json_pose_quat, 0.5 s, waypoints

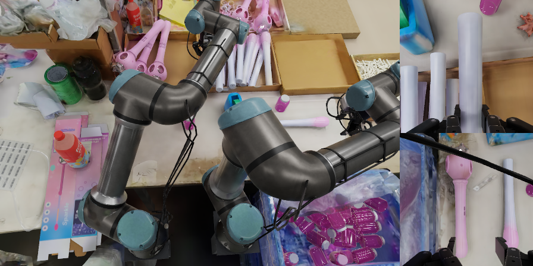R 318 -563 249, -1 8 -100, 100 -1 -1, 59. L 727 -106 147, -16 0 -99, 12 99 -2, 29. Camera -120 12 1146, 43 -5 -90, -6 -100 3
{"right": {"position": [0.318, -0.563, 0.249], "rotation": [0.030, -0.709, -0.704, -0.026], "gripper": 0.059}, "left": {"position": [0.727, -0.106, 0.147], "rotation": [0.081, -0.063, -0.995, 0.004], "gripper": 0.029}}

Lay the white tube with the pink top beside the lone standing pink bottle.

{"right": {"gripper": 0.058}, "left": {"position": [0.624, -0.060, 0.169], "rotation": [0.047, -0.322, -0.945, 0.018], "gripper": 0.000}}
